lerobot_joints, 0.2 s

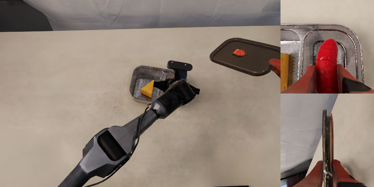R joints -37 102 -71 66 63 -18, 406 -418 243, 75 43 -51, -39 -33 -86, 14. L joints -52 147 -134 21 62 -46, 419 -124 74, 48 -7 -87, -20 -98 -3, 27. Camera 62 22 865, 38 -1 -92, -3 -100 0
{"right_j1.pos": -37.1, "right_j2.pos": 101.8, "right_j3.pos": -71.4, "right_j4.pos": 66.1, "right_j5.pos": 62.7, "right_j6.pos": -18.1, "right_grip.pos": 14, "left_j1.pos": -52.3, "left_j2.pos": 146.6, "left_j3.pos": -133.9, "left_j4.pos": 20.7, "left_j5.pos": 61.9, "left_j6.pos": -46.5, "left_grip.pos": 27}

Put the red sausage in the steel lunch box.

{"right_j1.pos": -37.1, "right_j2.pos": 101.8, "right_j3.pos": -71.4, "right_j4.pos": 66.1, "right_j5.pos": 62.7, "right_j6.pos": -18.1, "right_grip.pos": 8, "left_j1.pos": -52.3, "left_j2.pos": 147.1, "left_j3.pos": -130.9, "left_j4.pos": 21.1, "left_j5.pos": 58.3, "left_j6.pos": -47.9, "left_grip.pos": 20}
